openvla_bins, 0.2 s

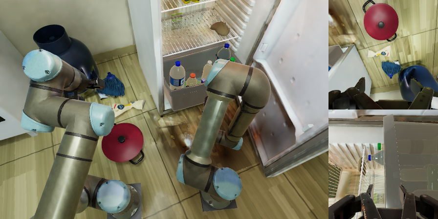R 275 -152 1087, 17 -83 53, 2 54 84, 53. L -298 -84 750, -3 6 100, -99 10 -4, 87. Camera 1187, -2 -53 -85

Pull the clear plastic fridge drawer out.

128 130 131 128 128 128 152 128 128 128 128 128 128 254
